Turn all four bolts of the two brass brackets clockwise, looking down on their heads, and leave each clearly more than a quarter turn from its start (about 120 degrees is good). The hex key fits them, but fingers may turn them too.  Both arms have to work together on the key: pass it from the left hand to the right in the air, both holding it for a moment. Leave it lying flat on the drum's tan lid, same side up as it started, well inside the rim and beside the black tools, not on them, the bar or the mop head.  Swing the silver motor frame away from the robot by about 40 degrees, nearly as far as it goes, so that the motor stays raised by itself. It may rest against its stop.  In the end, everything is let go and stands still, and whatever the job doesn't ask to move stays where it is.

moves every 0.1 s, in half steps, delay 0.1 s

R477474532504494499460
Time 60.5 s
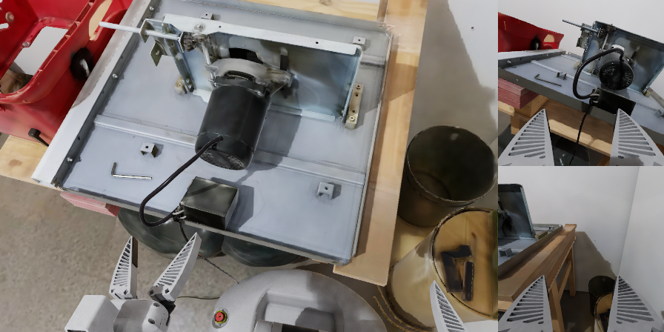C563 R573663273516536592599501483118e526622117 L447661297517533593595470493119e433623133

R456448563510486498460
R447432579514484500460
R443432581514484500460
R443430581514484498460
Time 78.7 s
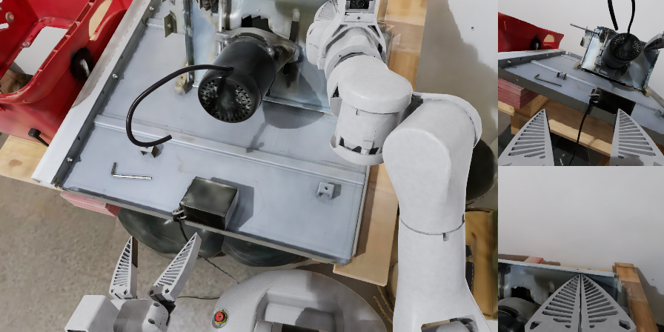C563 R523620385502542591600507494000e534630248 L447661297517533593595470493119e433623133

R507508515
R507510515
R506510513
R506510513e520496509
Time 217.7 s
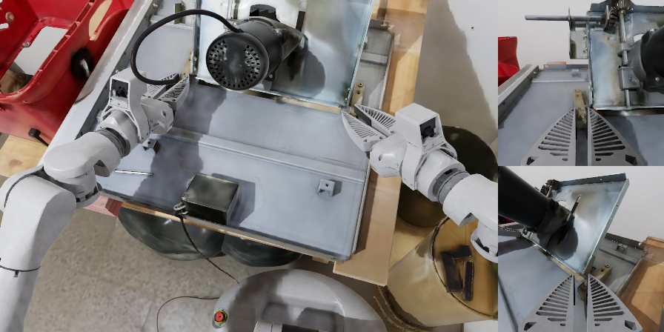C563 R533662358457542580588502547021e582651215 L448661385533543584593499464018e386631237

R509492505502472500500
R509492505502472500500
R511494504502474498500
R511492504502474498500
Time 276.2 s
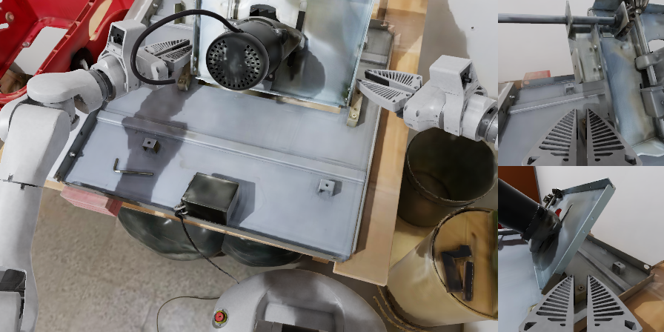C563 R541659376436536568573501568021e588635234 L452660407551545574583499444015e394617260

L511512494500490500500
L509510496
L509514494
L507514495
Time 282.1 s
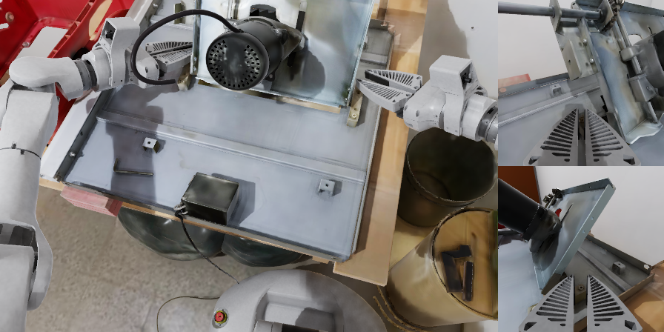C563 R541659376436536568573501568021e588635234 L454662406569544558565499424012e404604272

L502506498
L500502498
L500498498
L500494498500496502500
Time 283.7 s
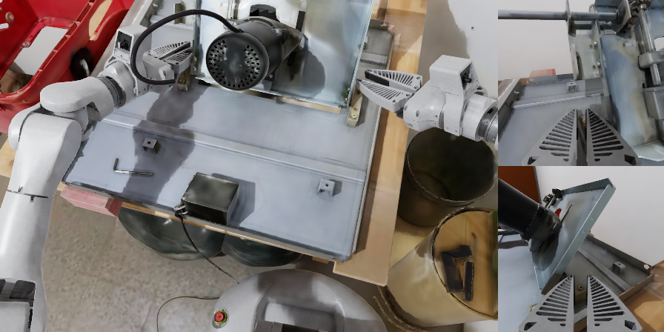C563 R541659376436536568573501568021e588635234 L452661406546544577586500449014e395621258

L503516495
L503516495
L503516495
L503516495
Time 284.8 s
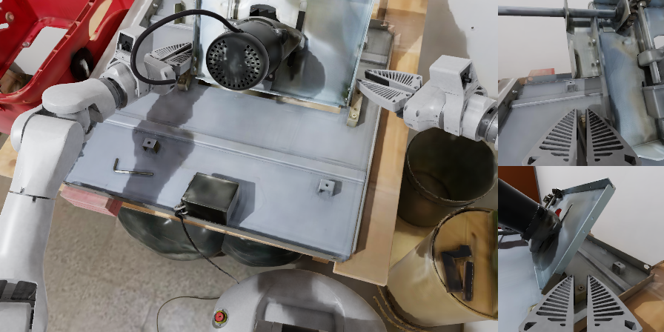C563 R541659376436536568573501568021e588635234 L453661406546544577586500448014e395622258

L499514494498500500495
L499514494496500501495
L495514497496500501495
L495514497498500500495
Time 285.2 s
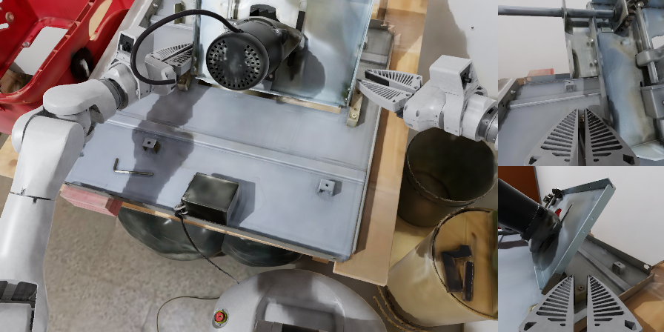C563 R541659376436536568573501568021e588635234 L453662406547544577585499448008e395622257

L495514497498500500495
L495516497498500502506
L495516497
L495514497
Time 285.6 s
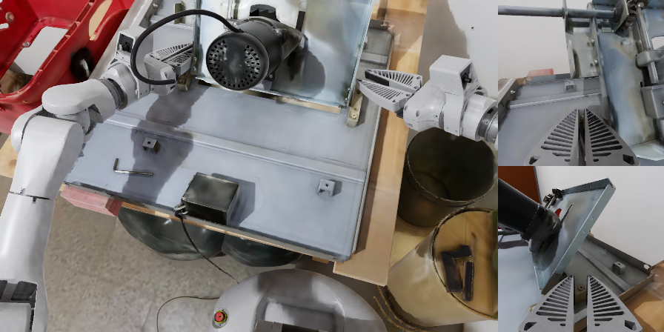C563 R541659376436536568573501568021e588635234 L453661406547544577585499448008e395622257

L495514497
L495516497
L495516497
L497514494
L497514494496502503500
L497514494496504501500
L497514494498506500500
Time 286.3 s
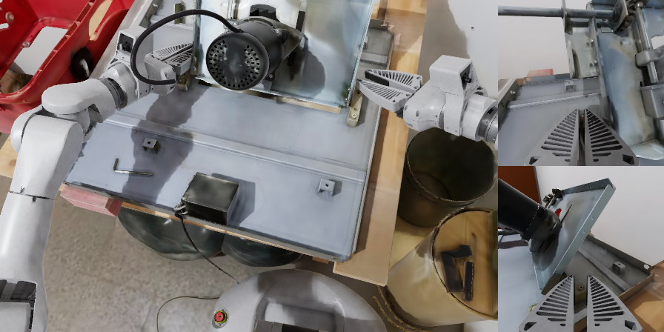C563 R541659376436536568573501568021e588635234 L453661406547544576585500447007e395622258

L497514494498508502500
L497514494496510503500
L495514495496510501500
L495514495496510501500
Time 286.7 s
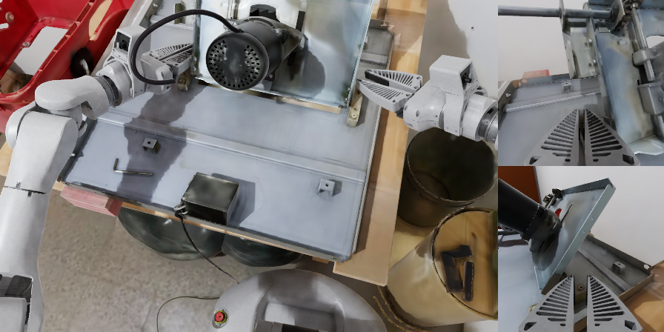C563 R541659376436536568573501568021e588635234 L453661406552544573581500442007e395619259

L495514495498510500500
L495514495498510502500
L495516495496510503500
L495514497496510503500
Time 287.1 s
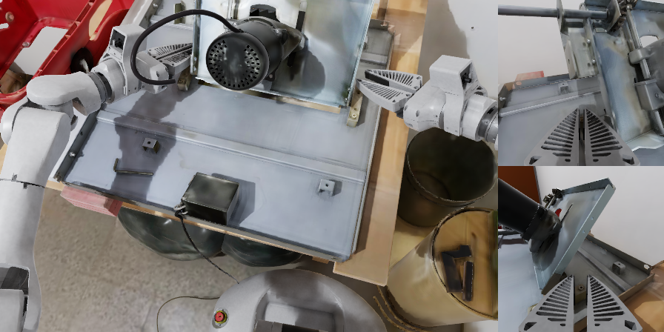C563 R541659376436536568573501568021e588635234 L453661406558543569577499436007e396616262

L495514497496510503500
L495514497498510502500
L495514497498510500500
L495514497496510501500
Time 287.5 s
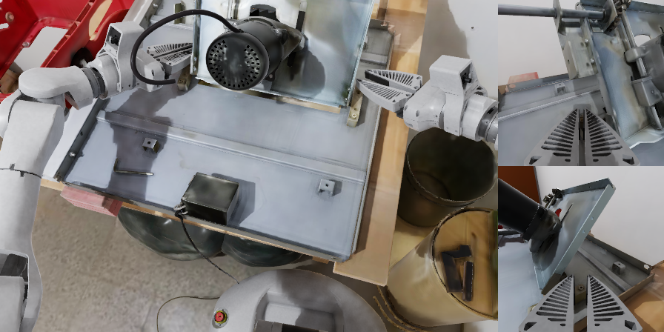C563 R541659376436536568573501568021e588635234 L454661405563543564572499430007e398612265

L495514497496508503500
L495514497498508502500
L495514497498508502500
L495514497498508502500
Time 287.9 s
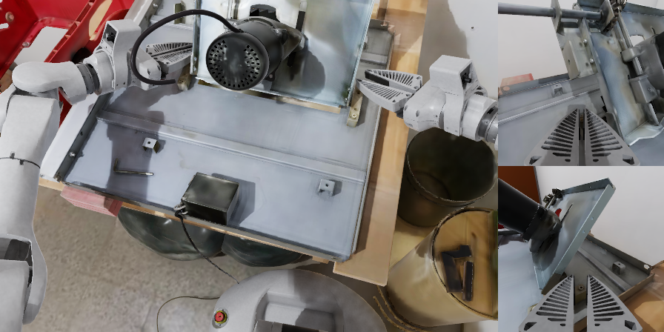C563 R541659376436536568573501568021e588635234 L454661405567543560567499426007e401607269

L495514497497506505500
L495514497
L495514497
L495516497
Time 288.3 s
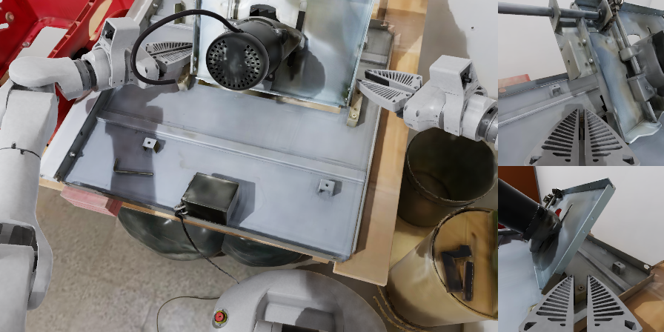C563 R541659376436536568573501568021e588635234 L454661405569544557564499423006e404604273

L495516497
L495516497
L495516497
L495516497
L495516497
L495516497
L495516497498500502514
L495516497498500502509
L496512499498500502505
L500508498
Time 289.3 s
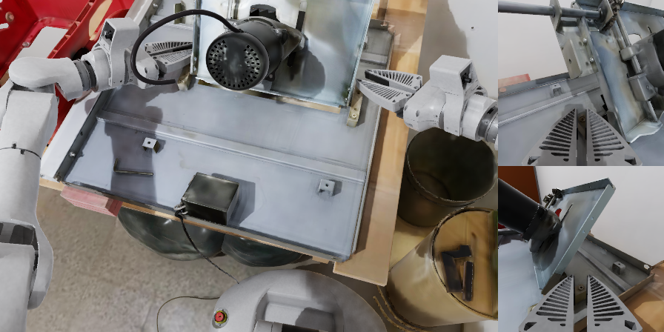C563 R541659376436536568573501568021e588635234 L454662405569544557564499423014e404603273

L500504498
L497500496
L498496498498496502500
L498494498500492502500
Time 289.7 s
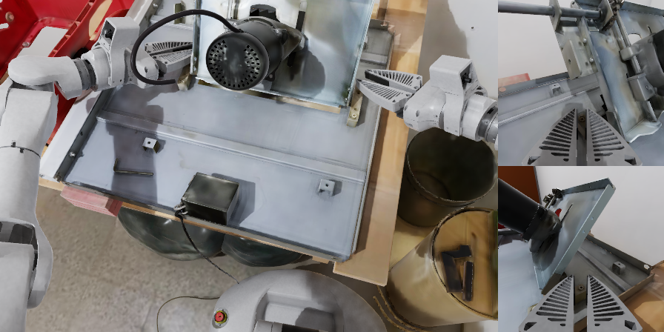C563 R541659376436536568573501568021e588635234 L453661405568545557565499424014e403604272

L500498498500486500500
L499506496500482500500
L503510493500478500500
L503510491498474500500
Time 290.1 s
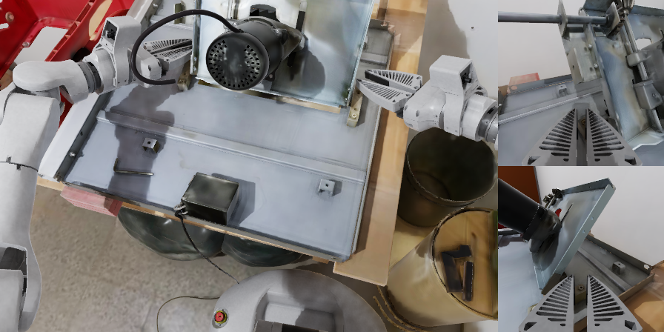C563 R541659376436536568573501568021e588635234 L453660406561544566574499432014e397611265

L504514489498478502500
L506514491498482502500
L509510494500486500500
L509512494500490498500
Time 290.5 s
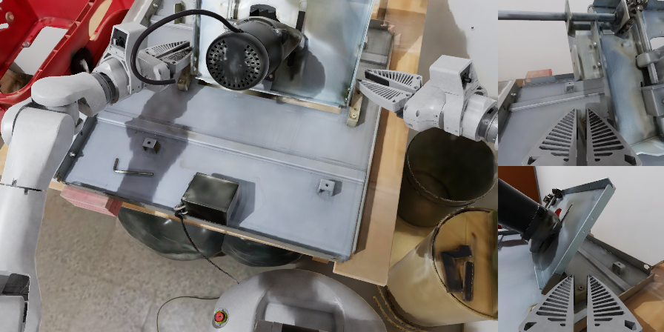C563 R541659376436536568573501568021e588635234 L452660406549545575584500445014e395619259

L507514495
L505516495
L503516495
L503516495
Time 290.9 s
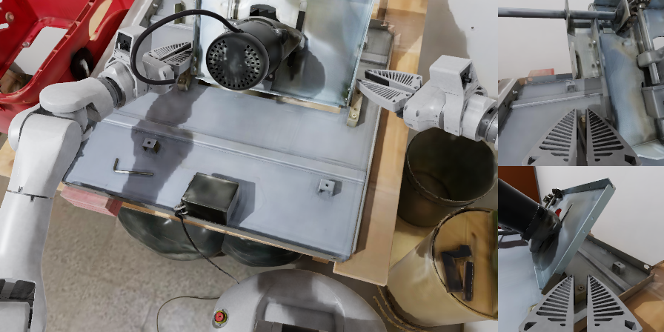C563 R541659376436536568573501568021e588635234 L452661406547544576585499448014e395621258

L502512498
L500512498
L500510498
L500510498
L500510498
L500510498
L499510496
L499514496
L499516494
L499516494498500500495
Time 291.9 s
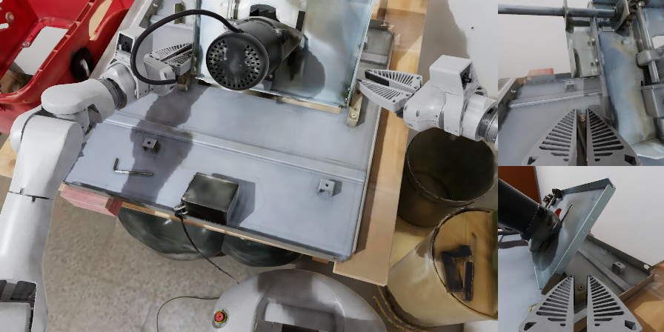C563 R541659376436536568573501568021e588635234 L453662406547544576585499448014e395622258

L499514494496500501495
L497514496496500503495
L495514497498500502495
L495516497498498502495
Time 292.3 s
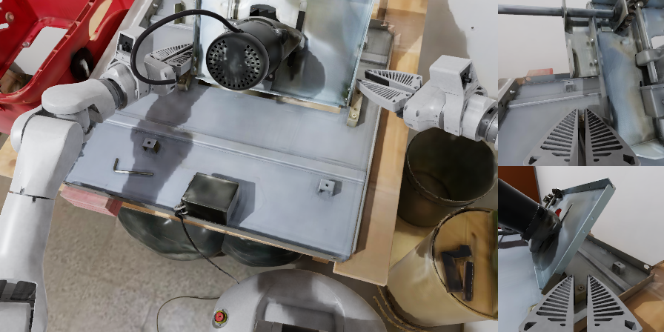C563 R541659376436536568573501568021e588635234 L453662406548544576585499447009e395622258

L495516495496498501495
L495516495496500501495
L495516495496500501495
L495516495496500501506
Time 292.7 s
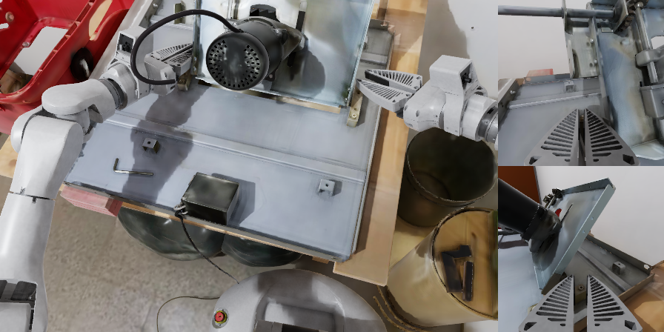C563 R541659376436536568573501568021e588635234 L453662406548544576585499447008e395622258

L495516495
L495516495
L495516495
L495516495
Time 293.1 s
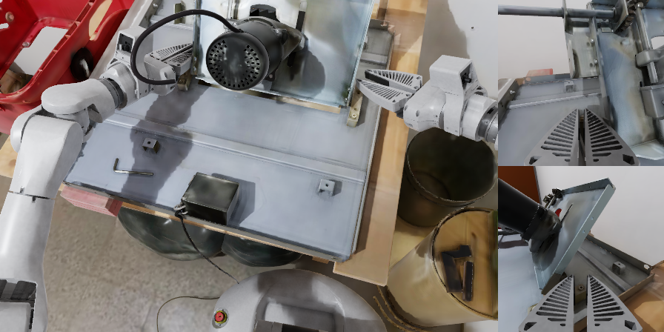C563 R541659376436536568573501568021e588635234 L453662406548544576585499447008e395622258

L495516495498502502500
L495516495498504502500
L495516495496506503500
L495516495496508503500
L495516495496510501500
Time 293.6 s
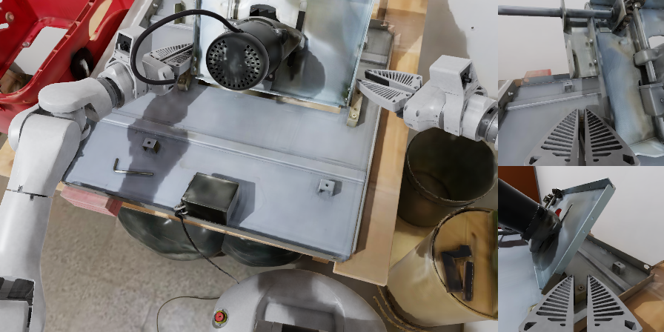C563 R541659376436536568573501568021e588635234 L453662406550543575584499445008e395621258

L495516495496510501500
L495516495496510503500
L495516495498510502500
L495516495498510502500
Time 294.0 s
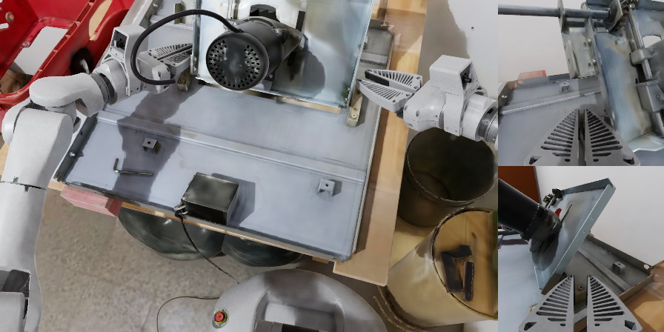C563 R541659376436536568573501568021e588635234 L453662406556544571579499438008e395617261

L495516495496508503500
L495516495496508503500
L495516495496510503500
L495516495496510501500
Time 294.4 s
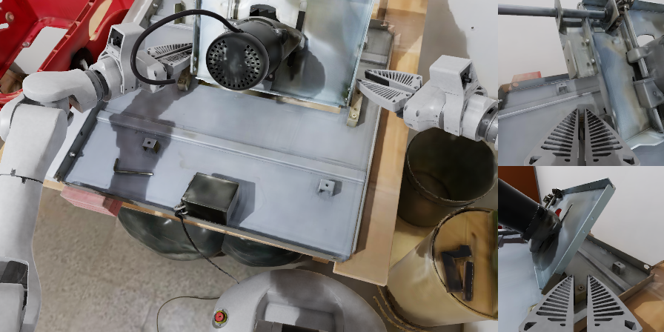C563 R541659376436536568573501568021e588635234 L454662406560544567574500433008e396614263

L495516497496510501500
L495516497498510502500
L495516497498510502500
L495516497496510503500
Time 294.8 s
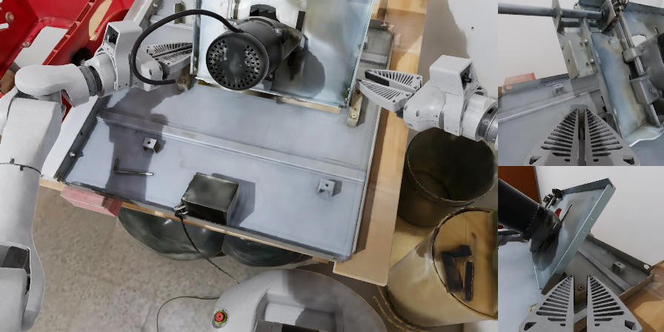C563 R541659376436536568573501568021e588635234 L454661405566543562569499428008e399609267

L495516497496508503500
L495516497497506505500
L495516497499504504500
L495516497498504502500
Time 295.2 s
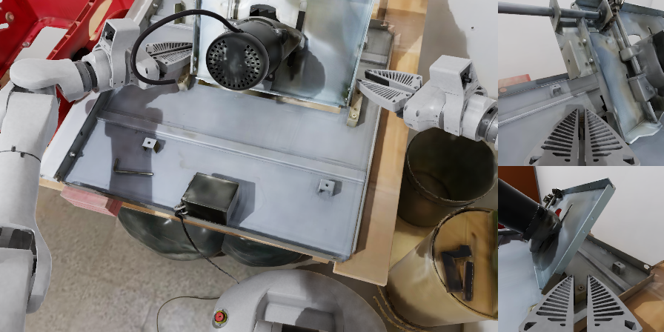C563 R541659376436536568573501568021e588635234 L454661405569543558565499424008e403604272

L495516497
L495516497
L495516497
L495516497
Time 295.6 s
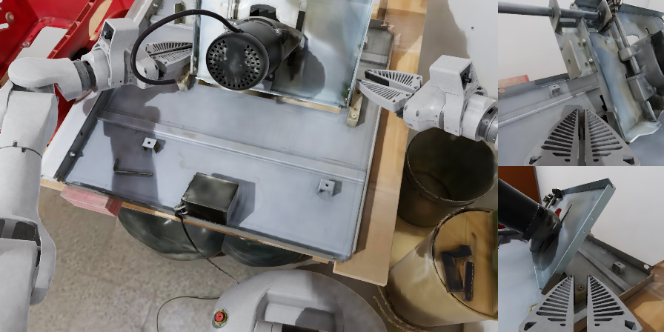C563 R541659376436536568573501568021e588635234 L454661405570543557563499423008e405602274

L495516497
L495516497
L495518497
L495518497
L495516497497500505514
L495516497497500505508
L497512496
L501510496
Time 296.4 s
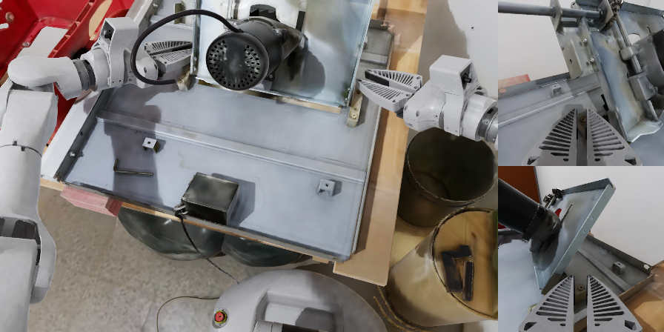C563 R541659376436536568573501568021e588635234 L453662406570544557564499423015e405602274

L501504496
L499498496
L499496496500496502500
L500494498500492502500
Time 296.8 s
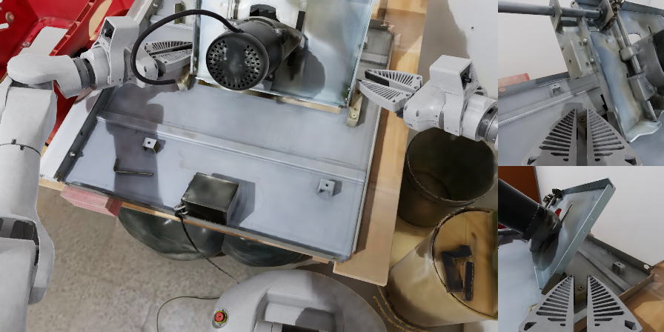C563 R541659376436536568573501568021e588635234 L453662405569545557564499423015e405602274

L499504494500486500500
L500504498500482500500
L501514492498478502500
L503508493500474500500
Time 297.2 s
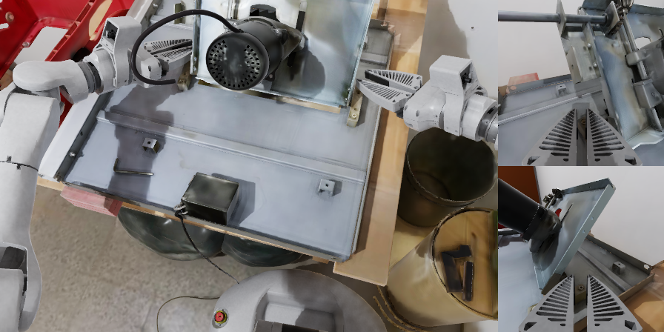C563 R541659376436536568573501568021e588635234 L453660406561545565573500432015e398611265

L506510489500478500500
L508512488498482500500
L509508492498486500500
L509508494500490500500
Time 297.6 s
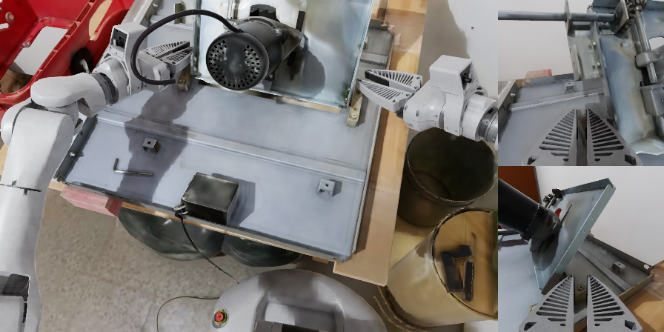C563 R541659376436536568573501568021e588635234 L452661406549545574583500445015e395619259

L508508497
L508510497
L506510497
L504510499
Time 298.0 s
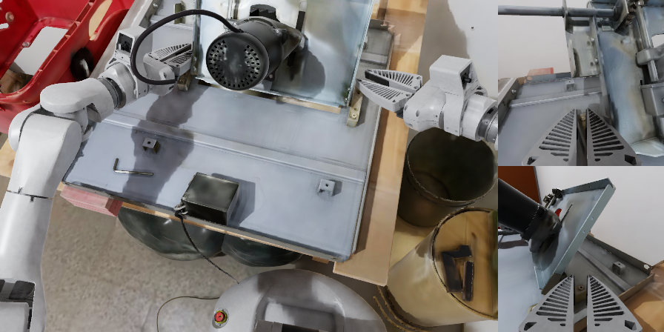C563 R541659376436536568573501568021e588635234 L452662405547545576585500447015e395621258

L502508500
L502506498
L502506498
L502506498
L501510496
L499512496
L499512496498500500495
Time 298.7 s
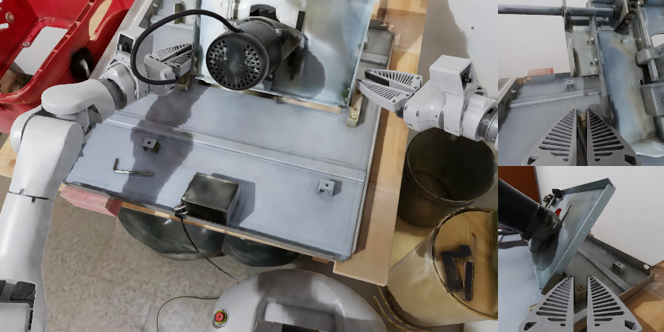C563 R541659376436536568573501568021e588635234 L453662406547544576585500447015e395622257

L499512496498500500495
L499512496498500500495
L497512496498500500495
L497512496498500500495
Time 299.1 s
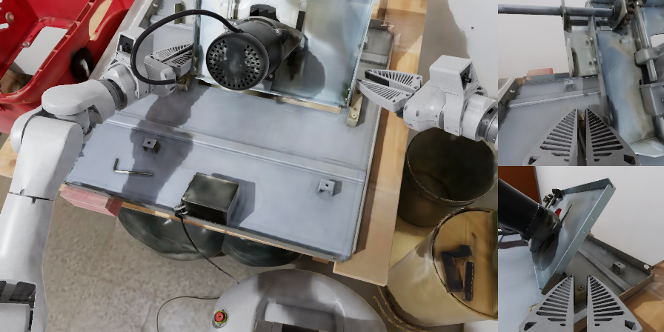C563 R541659376436536568573501568021e588635234 L453662405548544576585500447011e395622257

L497512496498500500495
L497512496498500500506
L497512496
L497512496
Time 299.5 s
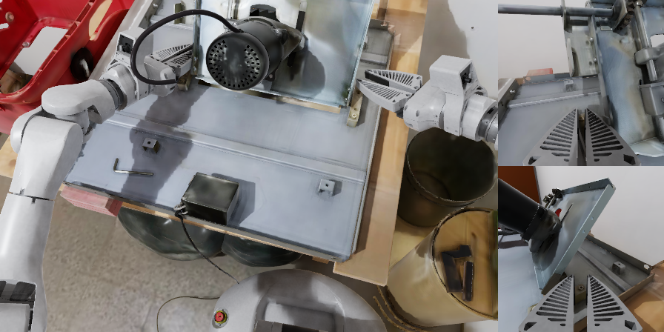C563 R541659376436536568573501568021e588635234 L453662405548544576585500447011e395622257

L497512496
L497512496
L497512496
L497512496
L497510494498502502500
L499510494498504502500
L499512496498506500500
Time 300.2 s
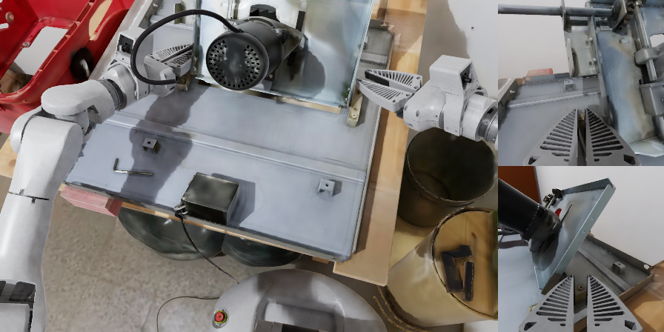C563 R541659376436536568573501568021e588635234 L453662405548544576584500447011e395621257

L497512496498510500500
L497512494498510500500
L497510494498510500500
L497512494496510503500
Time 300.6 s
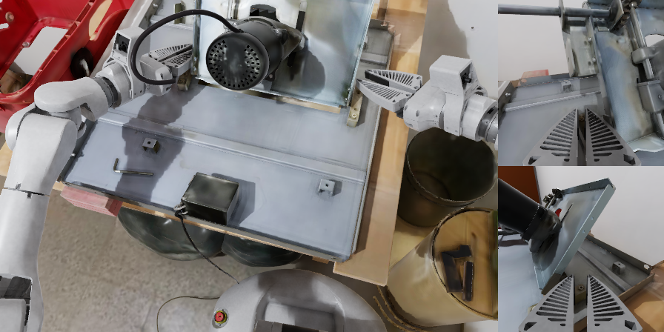C563 R541659376436536568573501568021e588635234 L453662405553543573581500441011e395619259

L497512494496510503500
L497512494496510501500
L497512494498510500500
L497512494498510500500
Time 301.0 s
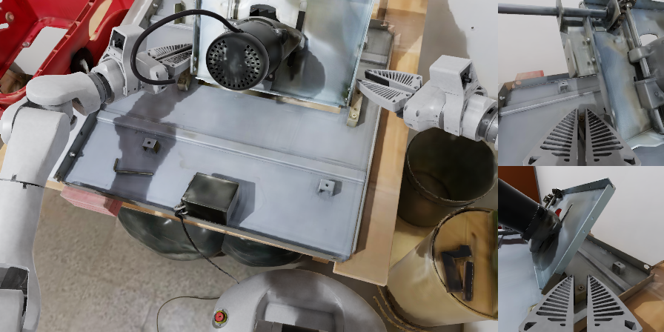C563 R541659376436536568573501568021e588635234 L453662405557544569577500437011e395616261

L499512494496512503500
L497512494496512503500
L500500500500500500500
L500500500500500500500
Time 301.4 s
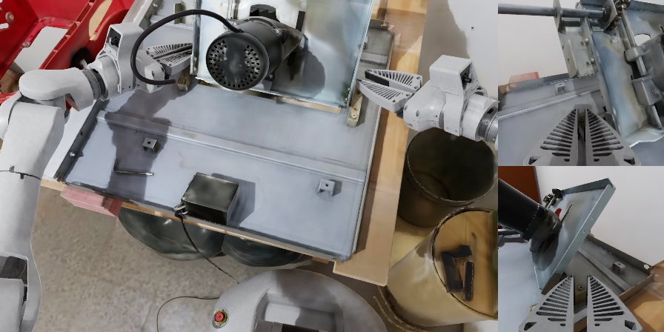C563 R541659376436536568573501568021e588635234 L453662405562544566573500432010e397613264

L501504496
hold
L500500500
L502500502
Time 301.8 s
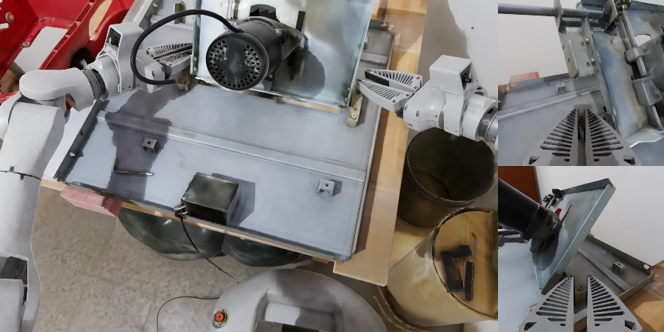C563 R541659376436536568573501568021e588635234 L453662405562543566573499432010e397613264

hold
hold
hold
R500504502500500500495
R499508504500500500495
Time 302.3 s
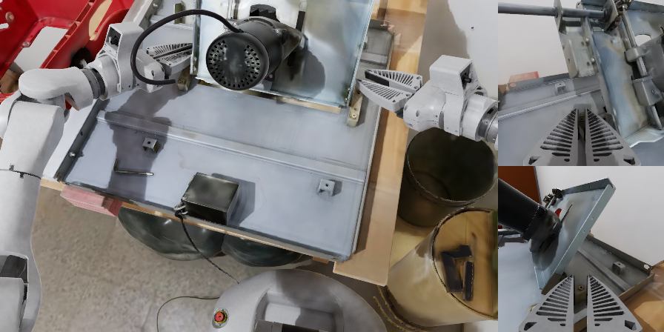C563 R542659376436536568573501568020e587635234 L453662405562544565573499431010e397612264

R495508505500500500495
R493506505
R495504505
R496500503
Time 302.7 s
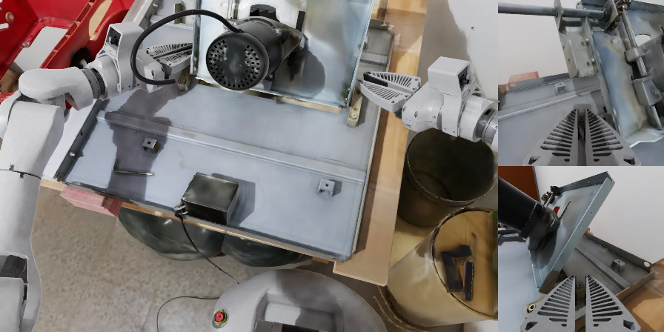C563 R542661377437537568573501568016e587635235 L453662405562544565573499431010e397612264

R496498501
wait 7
R498502500
hold
R500504500
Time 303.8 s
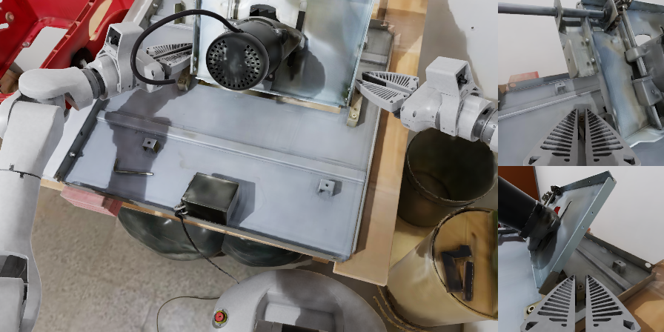C563 R541661377436536568573501568016e586635235 L453662405562544565573499431010e397612264

R502504500
R502506500
R502506500
R502508500
R502508500
R502508498
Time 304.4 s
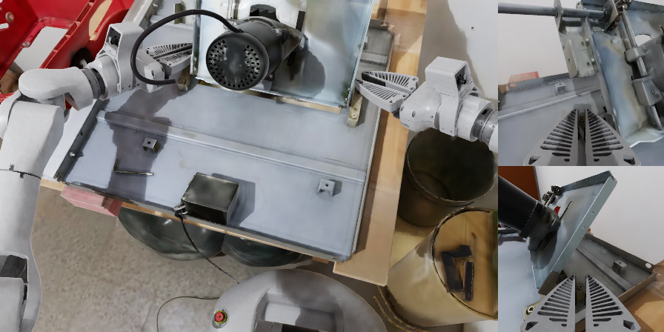C563 R541661377436536568573501568016e586635235 L453662405562544565573499431010e397612264

R502508498
R502508498
R502510498
R502510498
R502512498
R502512498
R502512498
R502512500
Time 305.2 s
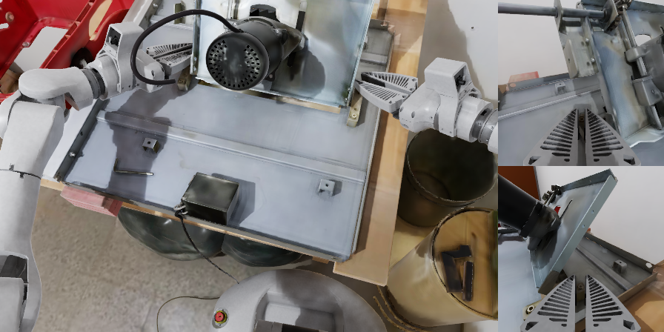C563 R541662377436536568573501568016e586635235 L453662405562544565573499431010e397612264

R502512500
R502510498
R502510498
R502510498
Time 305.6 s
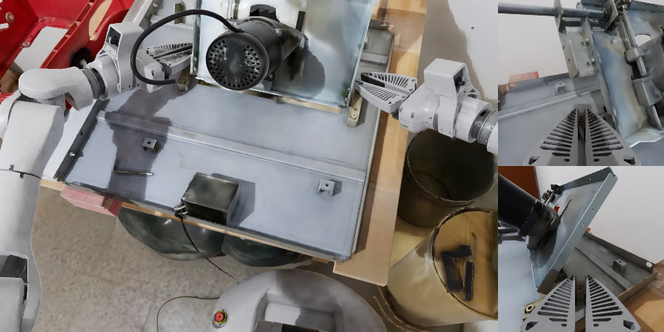C563 R541662377436536568573501568016e586636235 L453662405562544565573499431010e397612264

R502512498
R502512498
R501512496
R501512496
R501512496
R500500500500500500500
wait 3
L502500502500500500514
hold
